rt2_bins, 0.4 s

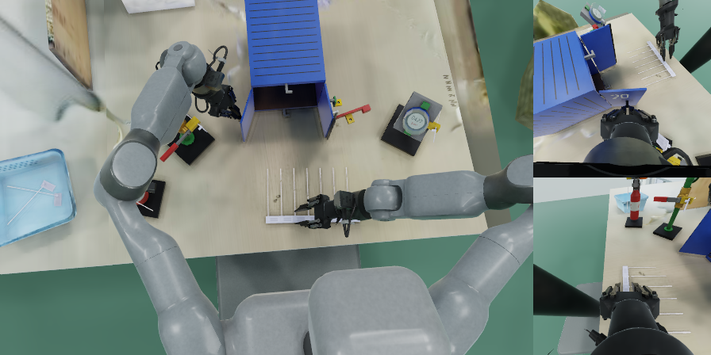R 285 -13 45, 0 64 -77, 100 -7 -5, 35. L 572 129 110, -19 -41 -89, -90 43 0, 8. Camera 109 85 1492, 20 -1 -98, -8 -100 0

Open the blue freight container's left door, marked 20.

0 129 129 129 129 127 128 152 131 131 128 127 128 108 164
